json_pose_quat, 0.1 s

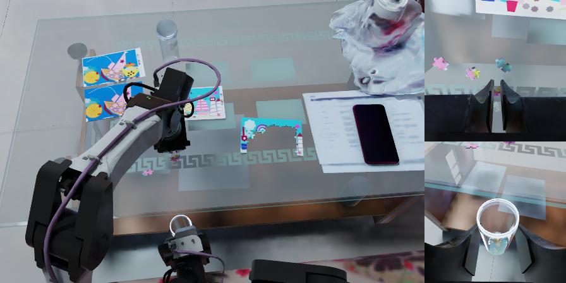R 247 108 -37, 97 18 -13, 19 -98 2, 51. L 437 120 17, 39 0 -92, 5 -100 2, 10. Camera 12 49 794, 49 -3 -87, -7 -100 -1
{"right": {"position": [0.247, 0.108, -0.037], "rotation": [0.053, -0.749, -0.078, -0.656], "gripper": 0.051}, "left": {"position": [0.437, 0.120, 0.017], "rotation": [0.004, 0.979, 0.027, 0.200], "gripper": 0.010}}

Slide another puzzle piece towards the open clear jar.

{"right": {"rotation": [0.053, -0.748, -0.078, -0.657], "gripper": 0.039}, "left": {"position": [0.399, 0.119, 0.008], "rotation": [-0.008, 0.985, 0.028, 0.171]}}
